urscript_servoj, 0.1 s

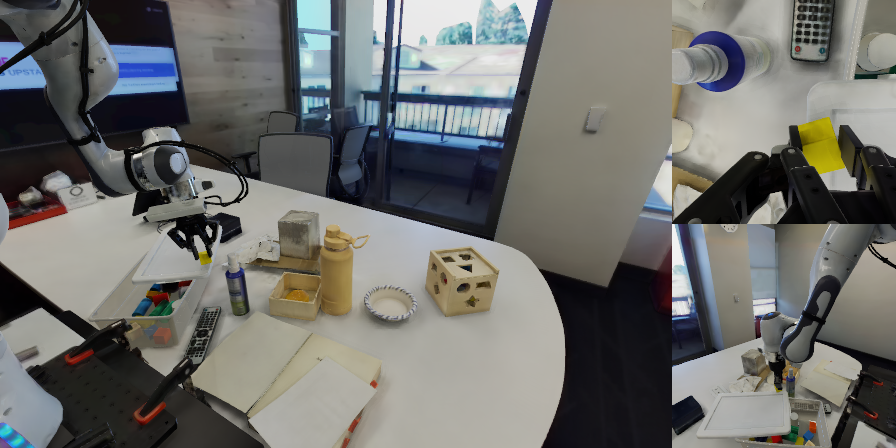R joints 35 29 -12 -128 -9 154 -6, 495 186 169, 2 -17 -99, -60 79 -15, 34. Camera -8 -532 643, 78 45 -44, 49 -87 -1
servoj([0.6124, 0.5050, -0.2062, -2.2366, -0.1537, 2.6920, -0.0986])
rq_move(158)

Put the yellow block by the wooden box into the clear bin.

servoj([0.7799, 0.3178, -0.2239, -2.4349, -0.2264, 2.6071, 0.0775])
rq_move(233)
